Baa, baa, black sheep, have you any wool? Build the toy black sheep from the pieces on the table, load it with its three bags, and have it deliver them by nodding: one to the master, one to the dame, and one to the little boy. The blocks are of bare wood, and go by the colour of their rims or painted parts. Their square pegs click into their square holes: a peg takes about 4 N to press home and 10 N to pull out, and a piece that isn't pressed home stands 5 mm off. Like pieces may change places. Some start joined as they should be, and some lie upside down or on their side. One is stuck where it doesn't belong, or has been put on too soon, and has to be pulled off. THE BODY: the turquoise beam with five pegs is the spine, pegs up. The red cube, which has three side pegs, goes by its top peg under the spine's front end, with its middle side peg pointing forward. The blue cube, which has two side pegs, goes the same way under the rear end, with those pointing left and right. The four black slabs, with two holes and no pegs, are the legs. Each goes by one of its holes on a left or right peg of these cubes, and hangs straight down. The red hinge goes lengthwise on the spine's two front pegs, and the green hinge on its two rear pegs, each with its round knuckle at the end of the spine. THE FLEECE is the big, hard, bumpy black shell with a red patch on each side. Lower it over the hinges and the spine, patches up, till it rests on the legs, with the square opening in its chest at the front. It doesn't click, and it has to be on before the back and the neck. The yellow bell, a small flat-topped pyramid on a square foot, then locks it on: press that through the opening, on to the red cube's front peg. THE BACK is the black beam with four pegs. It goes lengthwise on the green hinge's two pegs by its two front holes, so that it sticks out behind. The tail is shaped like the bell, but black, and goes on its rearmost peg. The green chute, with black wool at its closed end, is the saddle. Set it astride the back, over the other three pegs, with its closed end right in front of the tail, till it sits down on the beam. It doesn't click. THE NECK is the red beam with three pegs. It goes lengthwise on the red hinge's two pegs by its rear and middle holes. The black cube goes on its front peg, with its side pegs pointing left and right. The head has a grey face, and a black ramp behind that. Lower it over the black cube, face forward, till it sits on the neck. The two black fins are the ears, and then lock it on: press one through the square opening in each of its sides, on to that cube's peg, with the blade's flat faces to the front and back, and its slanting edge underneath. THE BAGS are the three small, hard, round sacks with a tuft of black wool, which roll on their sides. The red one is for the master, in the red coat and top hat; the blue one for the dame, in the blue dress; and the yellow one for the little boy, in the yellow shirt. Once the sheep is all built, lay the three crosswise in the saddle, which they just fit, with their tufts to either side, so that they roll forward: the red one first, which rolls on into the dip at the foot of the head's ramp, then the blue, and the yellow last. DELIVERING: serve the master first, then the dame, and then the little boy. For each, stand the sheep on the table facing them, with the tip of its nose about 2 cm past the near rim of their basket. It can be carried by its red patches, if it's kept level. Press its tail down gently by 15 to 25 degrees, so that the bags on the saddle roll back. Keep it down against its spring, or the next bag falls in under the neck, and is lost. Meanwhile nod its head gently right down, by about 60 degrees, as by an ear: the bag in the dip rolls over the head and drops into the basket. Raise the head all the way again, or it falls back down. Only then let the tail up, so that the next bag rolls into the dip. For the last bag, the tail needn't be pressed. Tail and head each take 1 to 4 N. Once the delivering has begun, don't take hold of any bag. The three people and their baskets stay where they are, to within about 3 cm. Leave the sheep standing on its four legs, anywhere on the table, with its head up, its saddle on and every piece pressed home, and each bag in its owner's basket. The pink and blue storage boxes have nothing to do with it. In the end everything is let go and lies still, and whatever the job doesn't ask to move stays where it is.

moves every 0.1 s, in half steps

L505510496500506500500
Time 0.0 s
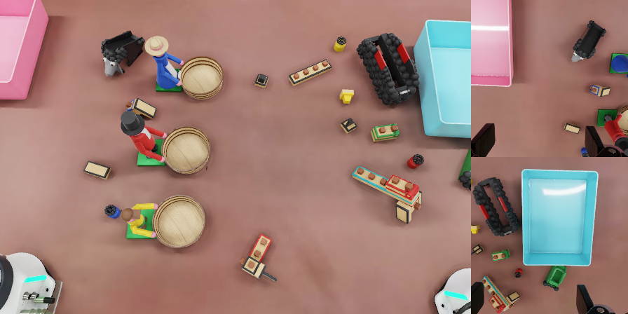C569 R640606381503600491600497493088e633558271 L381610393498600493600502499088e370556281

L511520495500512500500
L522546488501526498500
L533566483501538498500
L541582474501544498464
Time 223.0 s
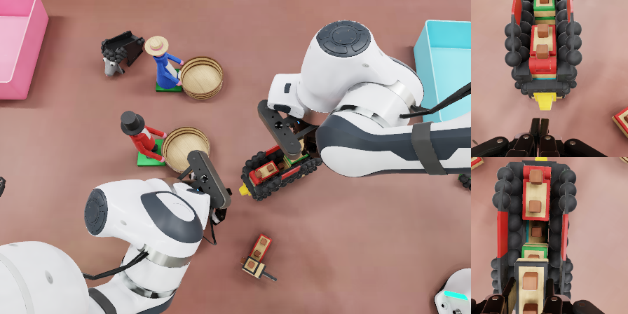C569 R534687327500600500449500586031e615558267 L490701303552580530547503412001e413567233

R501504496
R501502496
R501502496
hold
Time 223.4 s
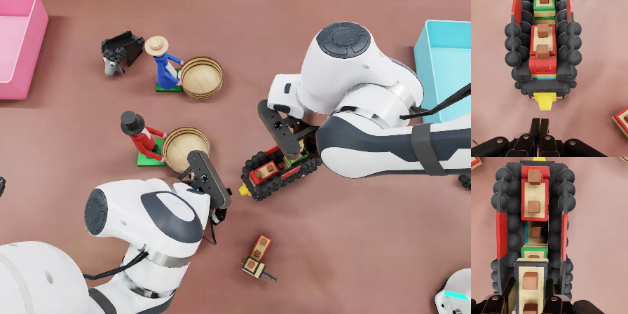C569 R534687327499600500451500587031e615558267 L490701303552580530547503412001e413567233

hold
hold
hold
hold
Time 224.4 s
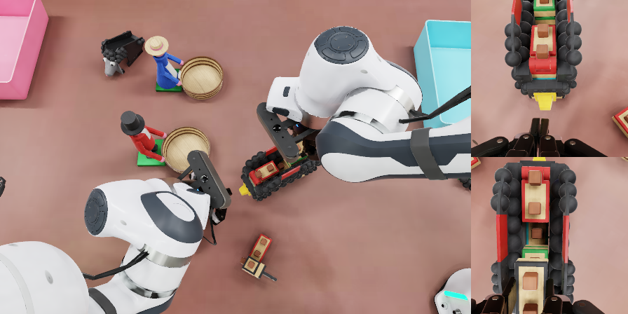C569 R534688326500600501452499587031e614558267 L490701303552580530547503412001e413567233

R495514497
R496514499
R496514499
R496514499
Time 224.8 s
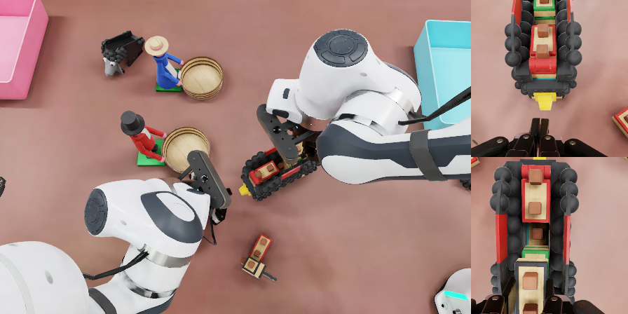C569 R534689326500600501452499587031e614559267 L490701303552580530547503412001e413567233

R496512499
R494510498
R494508498
R494508498
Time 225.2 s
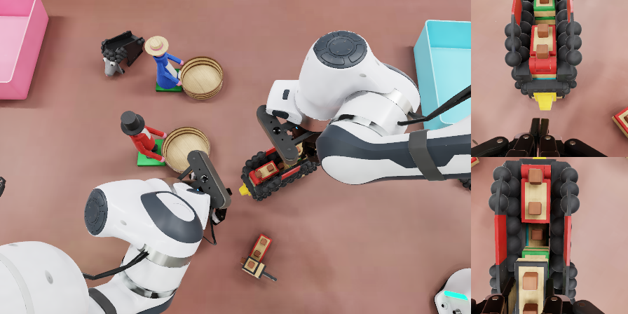C569 R534690326500600501452499587031e614559268 L490701303552580530547503412001e413567233

R496506499
R494504501
R496502502
R496498502
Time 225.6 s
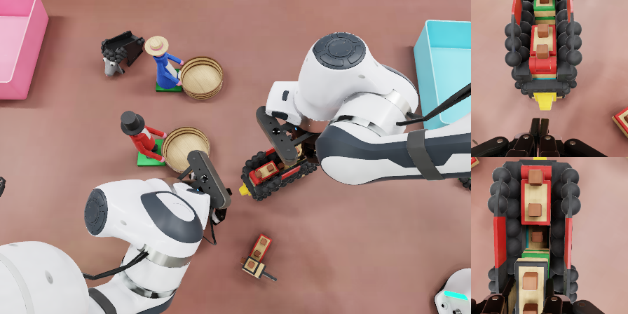C569 R533691325500600501452499587031e614559269 L490701303552580530547503412001e413567233

hold
hold
hold
hold
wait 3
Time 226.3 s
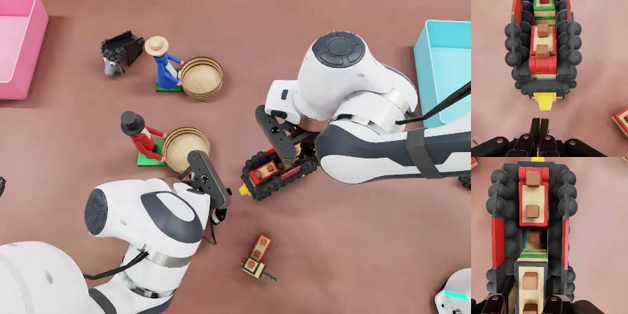C569 R533690326499600500452499588031e614559269 L490701303552580530547503412001e413567233

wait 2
R504500498
R504500498
hold
R503502499
hold
R501504498
R501504498
R501506498
R501506498
R500506500
R500506500
